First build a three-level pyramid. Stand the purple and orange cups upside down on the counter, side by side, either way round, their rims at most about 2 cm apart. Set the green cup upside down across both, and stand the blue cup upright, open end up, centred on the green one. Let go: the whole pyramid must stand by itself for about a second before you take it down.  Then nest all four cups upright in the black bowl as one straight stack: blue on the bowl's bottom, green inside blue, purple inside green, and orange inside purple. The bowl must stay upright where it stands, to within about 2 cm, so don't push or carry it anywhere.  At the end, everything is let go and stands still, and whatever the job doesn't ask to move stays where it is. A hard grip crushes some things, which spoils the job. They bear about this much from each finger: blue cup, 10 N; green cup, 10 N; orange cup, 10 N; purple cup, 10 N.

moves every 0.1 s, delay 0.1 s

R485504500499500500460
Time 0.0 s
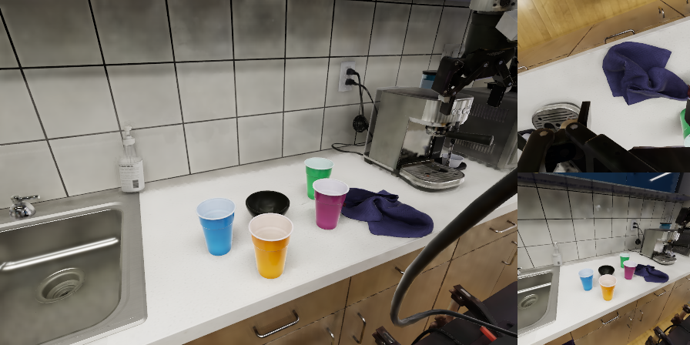C526 R595532379512597519401514492087e595446248

R471508500499500501460
R458511500498500501460
R451515500498501502466
R449518501498501502475
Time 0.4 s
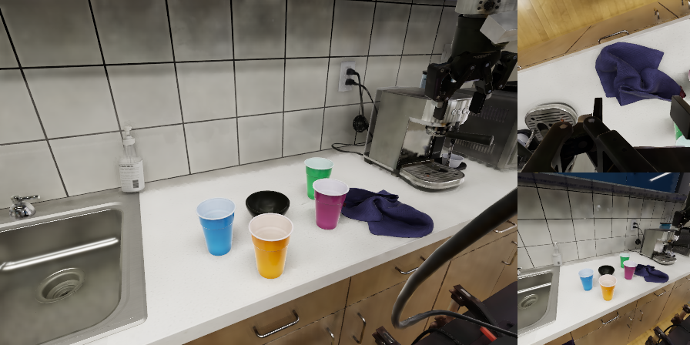C526 R588533379512598518401514491061e595445250

R451519502498501503484
R451519503498502503493
R451519503498502503500
R451519504498502503500
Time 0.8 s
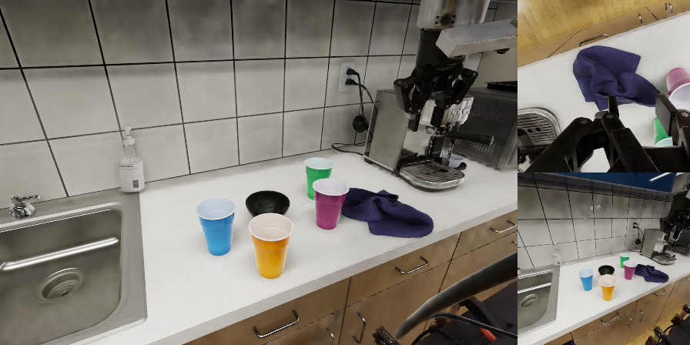C526 R574539378511598516401513490041e594443255

R450518505498501503500
R450517506498502503500
R450517506498502503500
R450517506498502503500
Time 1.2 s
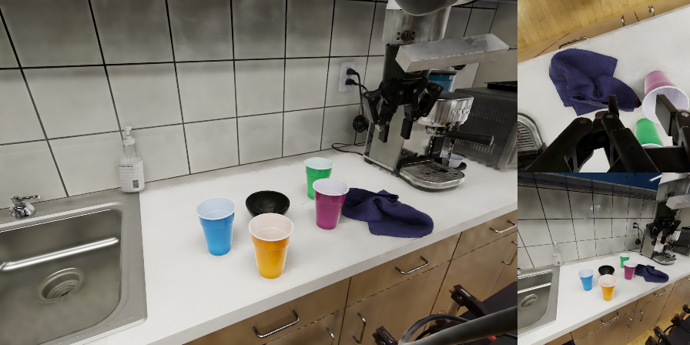C526 R561544378510599514401511490041e591441262

R449517506498502503500
R450517506498502502500
R449517506498502502500
R448518506498502503500
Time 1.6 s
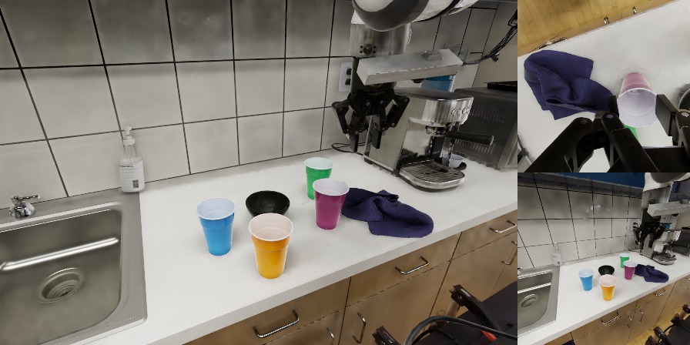C526 R547549378509599512401510490041e588440270

R448518506498502503500
R448518506497502503500
R448518505497502503500
R448517505497502503500
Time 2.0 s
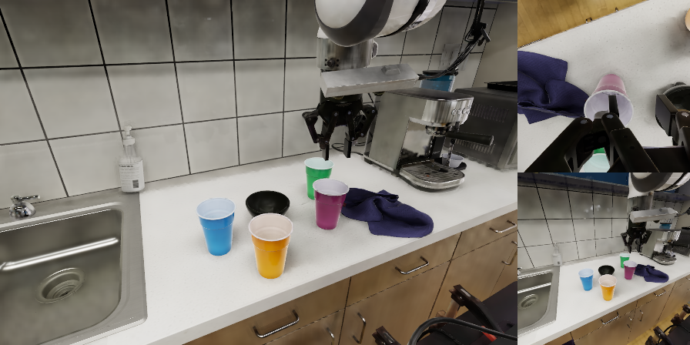C526 R534554379507599510401508489041e583439278

R447518505497502503500
R447518505497502503500
R447518505497502503500
R447518505497502503500
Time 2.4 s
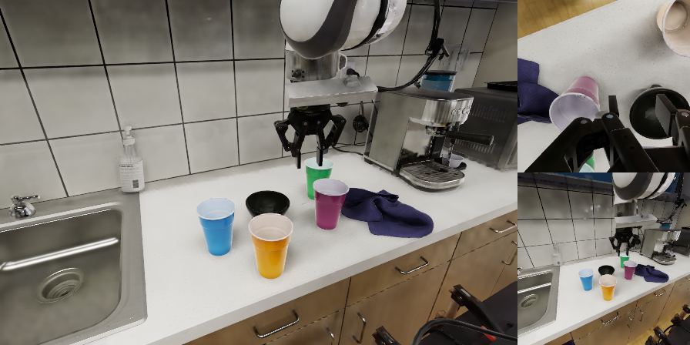C526 R520559379506600508401507489041e578440287

R447517505497502503500
R447517505497502503500
R447517505497502502500
R446518505497502502500
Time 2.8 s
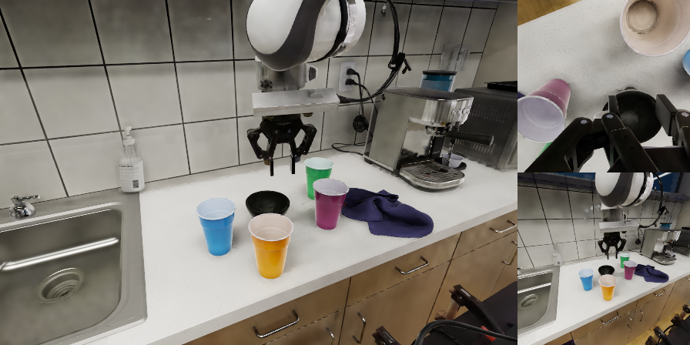C526 R506563379504600505401504489041e572442296

R447518505498502502500
R448519505498502502500
R449518505
R452517506498501501500
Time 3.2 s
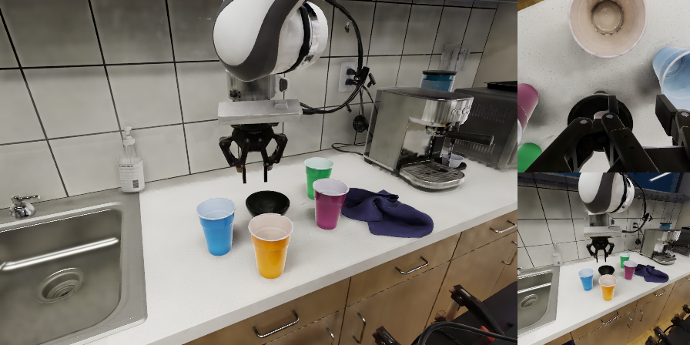C526 R491568379501600502401502489041e566446304

R463514506
R470513506
R475512506
R478510505
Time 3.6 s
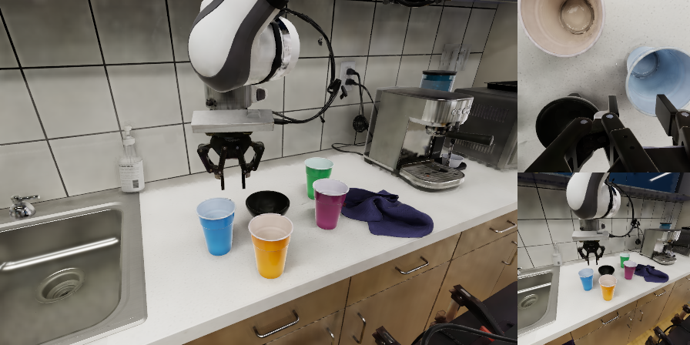C526 R480572380499600501401500489041e561450311

R480509503
R484508502499502499500
R487507502
R489506502
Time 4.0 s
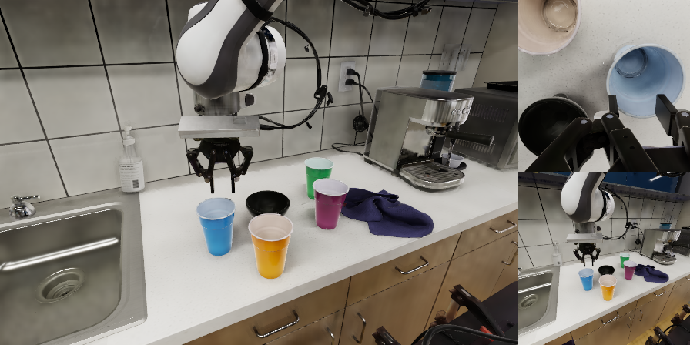C526 R475574380499600500401499489041e557453314

R490505502
R490505501
R491505500
R494504500
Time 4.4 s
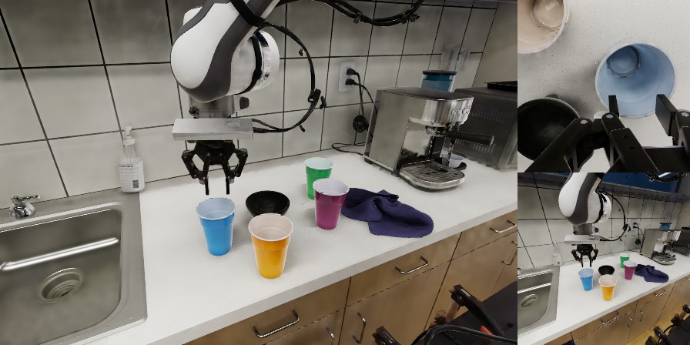C526 R471576381498600500401498490041e556454316

R497503500
hold
hold
hold
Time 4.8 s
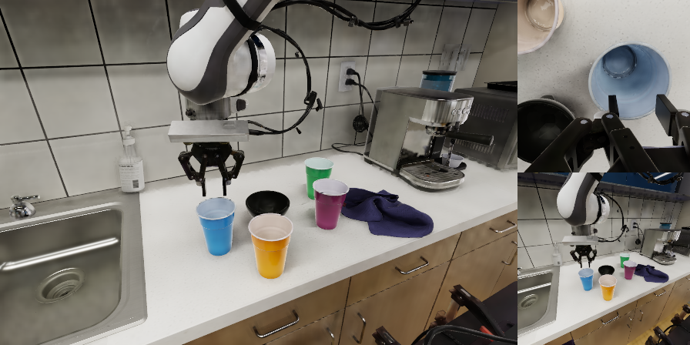C526 R470577381498600500401498490041e555455316

hold
hold
hold
hold
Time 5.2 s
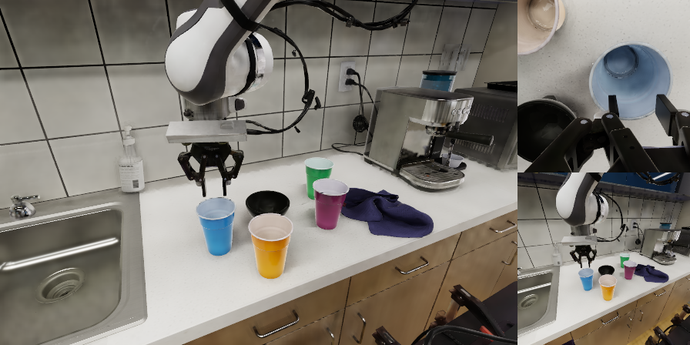C526 R470577381500600500400500491041e554456317

hold
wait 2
R501512496
R502525491
R502537491
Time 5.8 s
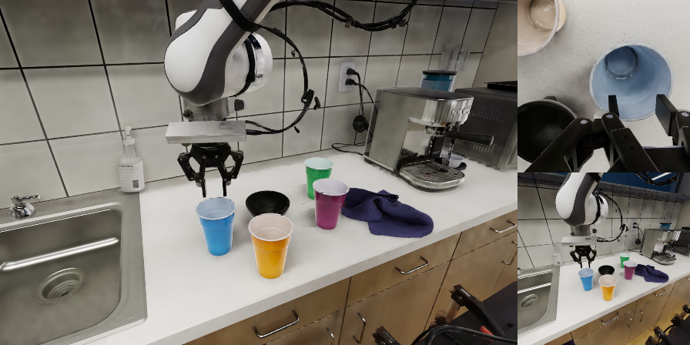C526 R470578380501600499400501491041e554456317

R501545493
R499538497
R499527500502500503500
R498518501502500503510
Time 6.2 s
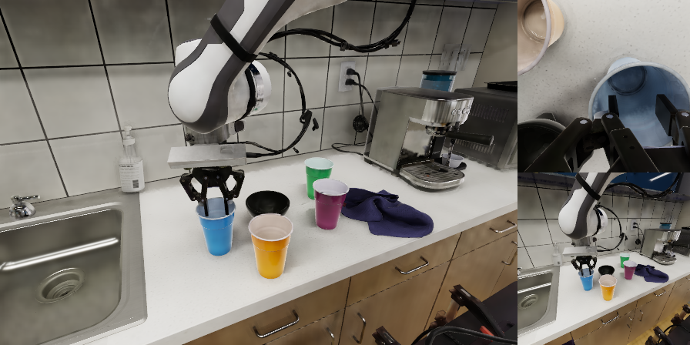C526 R471589378503600498400502491041e551459320

R499513502502500503510
R499512501502500503507
R498514501502500503500
R499512500502500502500
